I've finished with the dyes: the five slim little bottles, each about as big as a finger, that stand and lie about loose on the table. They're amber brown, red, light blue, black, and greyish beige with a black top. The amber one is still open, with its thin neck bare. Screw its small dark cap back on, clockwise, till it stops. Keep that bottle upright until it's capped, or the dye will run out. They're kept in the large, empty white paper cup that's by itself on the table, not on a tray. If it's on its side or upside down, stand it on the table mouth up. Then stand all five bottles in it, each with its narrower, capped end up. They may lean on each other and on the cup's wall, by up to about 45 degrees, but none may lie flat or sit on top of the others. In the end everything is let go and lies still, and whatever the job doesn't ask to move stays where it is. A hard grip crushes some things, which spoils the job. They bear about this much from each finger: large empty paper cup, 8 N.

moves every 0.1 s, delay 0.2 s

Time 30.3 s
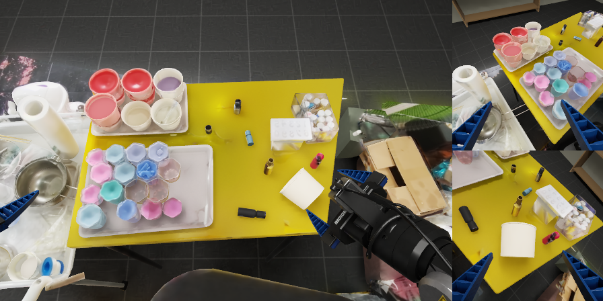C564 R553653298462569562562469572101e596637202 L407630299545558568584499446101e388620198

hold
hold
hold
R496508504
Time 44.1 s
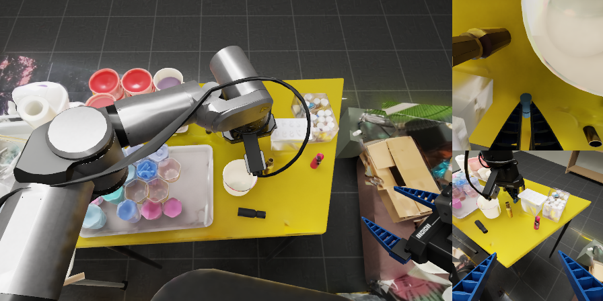C564 R574639289449557564578500563089e608612180 L518674340513598512403515482010e456595295

L500501499500500500504
L500491499
L500480499
L501470496506510498500
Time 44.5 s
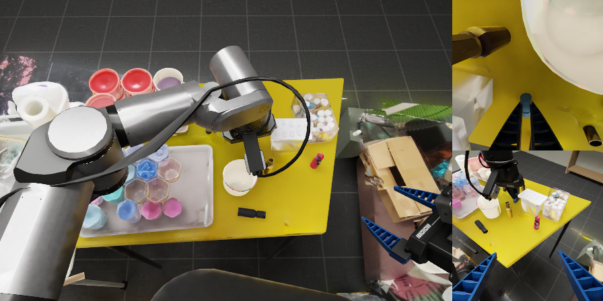C564 R574639289449557564578500563089e608612180 L518674340513598512403515482010e455594295

L503466491513520497500
R493499505496500502500 L502472486517526496500
R486499509492501504500 L502478484519529496500
R474498516486501506487 L500482483519530497500
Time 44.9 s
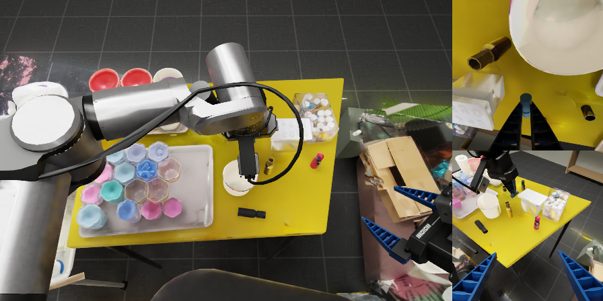C564 R574639289448557564578501562089e609611182 L519663337519596520402519503010e446589296

R465497522482501509487 L501483482519530497500
R457494527479500510480 L501483482518529497500
R456495529478500510486 L500483482518529497500
R473494521487499505492 L499490490511517498500
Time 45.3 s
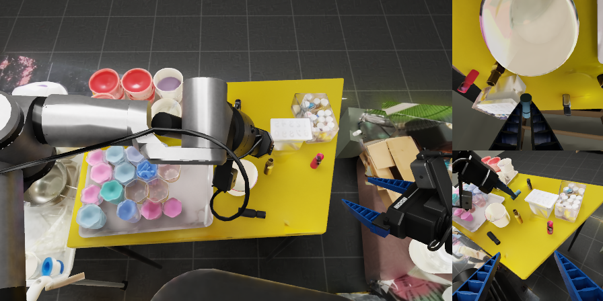C564 R562638296442563551578525557075e615602196 L520655330537586534415517550010e430585295

R467493523485499507486e490512556 L498491490510516498500
R456494528478501512487 L502484486516525497500
R451490531479500512483 L500483483519528497500
R456490528481500511489 L500483482519529497500e469501485
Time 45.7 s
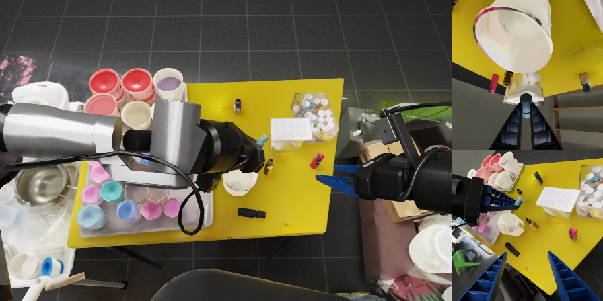C564 R548637305434567534574550545056e615599220 L521649324553577536437507578010e419584292

R467493520486500508490 L499487486514523497500e476501487
R476496514490500505495 L499489491510516497500
R489499507495500502500 L499494496505508499500
R496500502 L498499499
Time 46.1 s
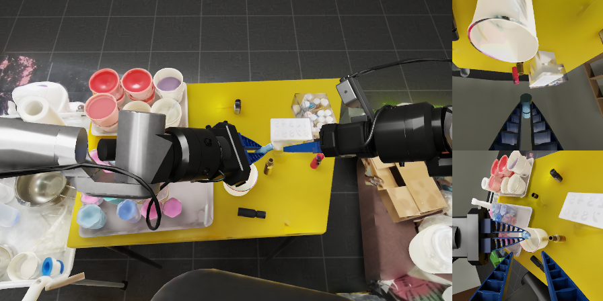C564 R533634315425563519566569530040e605604242 L522643318569566530471488595010e409584287

hold
L499498502
L499498502
L500498501
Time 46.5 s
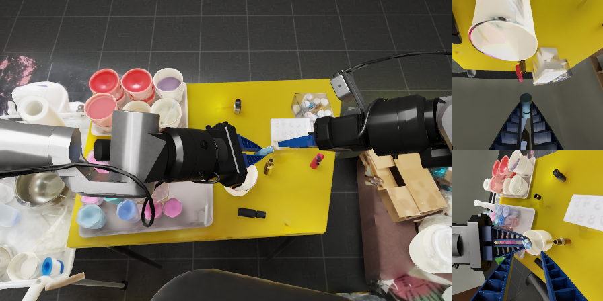C564 R531634316424563517565571529039e603604245 L522642317571565528475486596010e407583286

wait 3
R495504501
R491507501
R488510502500500500494
R487511502500500500494
R488511501499500500490e498499503
R489509501500500500492e499498502
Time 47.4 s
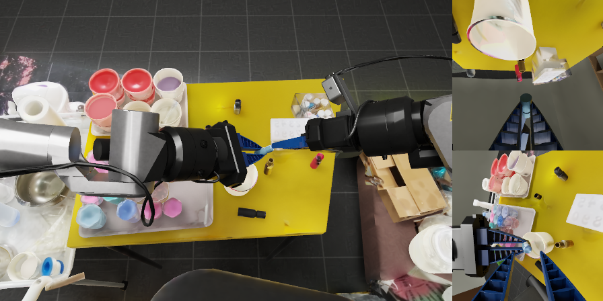C564 R528637317424563517565571528035e602605246 L522642317571565528475486596010e407583286

R495505501501500500487
R498502500500500500487
R500501500500500500487
R500501500500500500490
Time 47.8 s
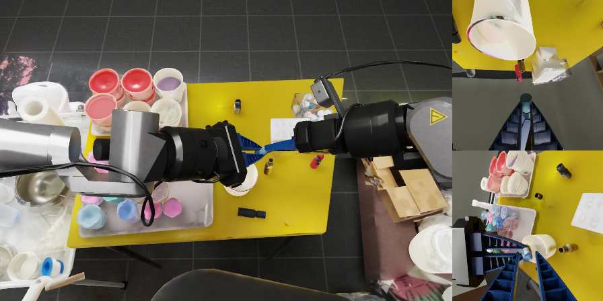C564 R524639318424563517565571528020e601605247 L522642317571565528475485596010e407583286

R500500500500500500492
R500500500500500500494
R500500500500500500495
R500500500500500500495
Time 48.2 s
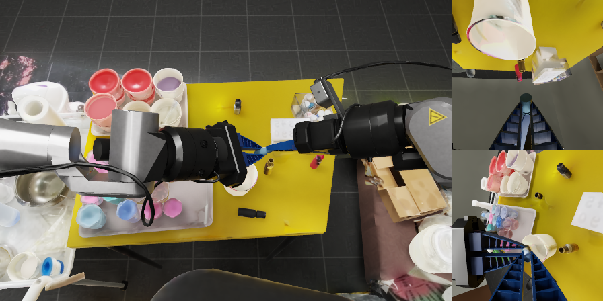C564 R524640318424563517564571528008e601605247 L522642317571565528475485596010e407583286

R500500500500500500504 L499500500500500500514
L499500500500500500506
L499500500500500500517
L499500500500500500513
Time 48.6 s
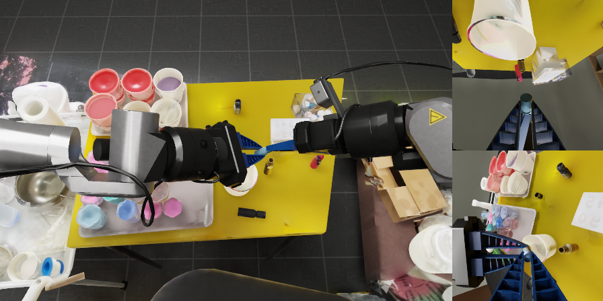C564 R524640318424563517564571528008e601605247 L522642317571565528475485596016e407582286

L493494497500500500509
L486488494
R499501499503494499500 L472484494496493499500
R497502498506487497500 L462484495491485499500
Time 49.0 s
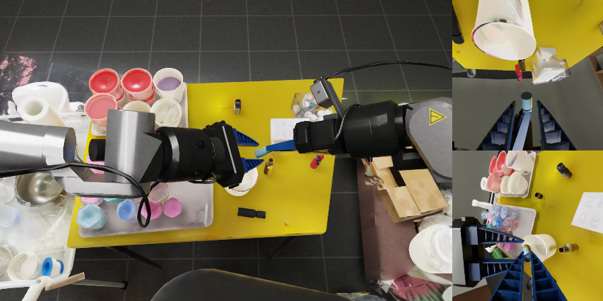C564 R524640318424563517564571528008e601605248 L519641316570565528475486596031e405581285

R494502498509479496500e486491519 L456492498487477499500
R492502498512473496500e481488524 L455498500484473498500
R492503498513472495500 L455501501483472498500
R491503498513472494500 L455501502482471498500e483494479
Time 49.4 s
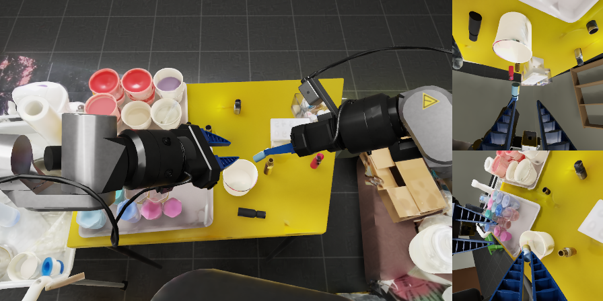C564 R523641316424565505558564551008e597604253 L504636315564569535451501587031e396575276

R492503498513472494500 L455501501482471498500e486494480
R492502498513471495500 L455502501482470498500
R492502498513471495500e477466519 L455502501482471499500
R494503498514472493500 L455500502483471498500
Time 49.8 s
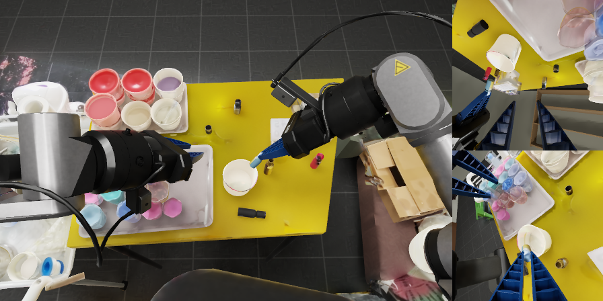C564 R520643315431571487533547582008e586599262 L485636316549577540420522555031e389571267

R495504499514472492500 L455498504483470498500
R494504498513471493500 L455500503483471498500
R495504499514471493500 L456499503483471498500
R495504498514472493500 L455499502482470498500
